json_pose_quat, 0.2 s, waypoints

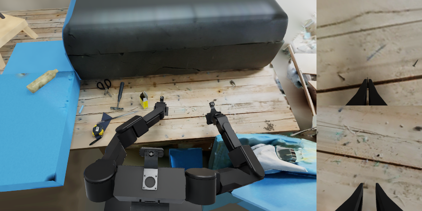R 517 -343 133, 62 20 -76, 31 -95 0, 17. L 568 -22 39, 22 -1 -98, -3 -100 0, 2. Camera -168 -41 1265, 55 3 -83, 5 -100 0
{"right": {"position": [0.517, -0.343, 0.133], "rotation": [0.054, -0.927, -0.147, -0.340], "gripper": 0.017}, "left": {"position": [0.568, -0.022, 0.039], "rotation": [0.004, 0.994, -0.016, 0.110], "gripper": 0.002}}

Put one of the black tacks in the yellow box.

{"right": {"position": [0.517, -0.341, 0.132], "rotation": [0.055, -0.927, -0.148, -0.341], "gripper": 0.018}, "left": {"position": [0.569, 0.006, 0.057], "rotation": [0.013, 0.991, -0.062, 0.120], "gripper": 0.000}}
